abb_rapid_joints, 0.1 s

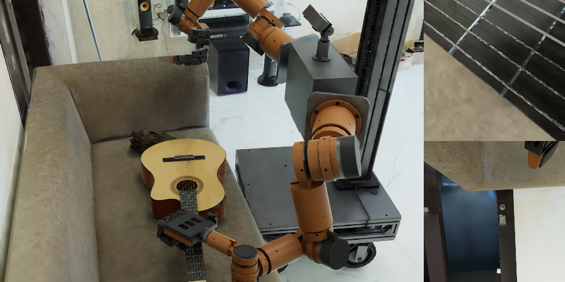R joints 45 49 80 90 -106 -99 -57, 450 -248 483, 97 23 -10, 9 -69 -72, 150, tips -94 -46 167, -183 -206 116, -160 -231 112, -37 -90 43, -19 -109 35. L joints -74 -87 -145 100 -101 -75 -85, 470 412 57, 0 0 -100, 98 -18 0, 0, tips -100 88 134, -87 92 115, -44 80 105, -37 91 42, -18 109 35. Camera 501 1559 1279, -9 -82 -56, -99 11 0
T_ROB_R: MoveAbsJ [45.3,49.0,80.0,89.5,-105.8,-98.9,-57.2], vmax, fine, tool0;
T_ROB_R: g_MoveTo 150.0;
T_ROB_R: Set_thumb [-93.6,-45.9,167.0];
T_ROB_R: Set_index [-183.4,-206.5,116.5];
T_ROB_R: Set_middle [-160.0,-230.6,112.0];
T_ROB_R: Set_ring [-37.0,-90.2,43.0];
T_ROB_R: Set_little [-19.0,-109.1,34.8];
T_ROB_L: MoveAbsJ [-74.2,-86.9,-144.5,99.7,-101.4,-74.6,-84.6], vmax, fine, tool0;
T_ROB_L: g_MoveTo 0.0;
T_ROB_L: Set_thumb [-100.3,87.6,133.8];
T_ROB_L: Set_index [-87.5,92.4,115.3];
T_ROB_L: Set_middle [-44.1,79.8,105.3];
T_ROB_L: Set_ring [-36.9,90.6,42.3];
T_ROB_L: Set_little [-18.3,109.2,35.3];

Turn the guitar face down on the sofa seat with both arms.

T_ROB_R: Set_thumb [-94.0,-45.7,167.1];
T_ROB_R: Set_index [-183.7,-206.7,116.2];
T_ROB_R: Set_middle [-160.2,-230.7,111.8];
T_ROB_R: Set_ring [-37.1,-90.2,42.9];
T_ROB_R: Set_little [-19.2,-109.2,34.6];
T_ROB_L: Set_thumb [-100.9,88.0,133.3];
T_ROB_L: Set_index [-88.0,92.9,115.1];
T_ROB_L: Set_middle [-44.1,79.7,105.0];
T_ROB_L: Set_ring [-37.4,90.9,41.5];
T_ROB_L: Set_little [-18.7,109.4,34.4];
